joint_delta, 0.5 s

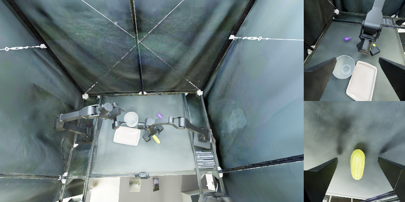R joints 5 140 108 -71 -11 44, 12 -82 22, -21 -20 -96, 63 -78 2, 85. L joints 0 72 78 -49 -1 -1, 76 147 304, 17 -73 -67, -97 -23 0, 86. Camera -328 -66 1266, 49 1 -87, 2 -100 0

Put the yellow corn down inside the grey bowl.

R500501497507500501499
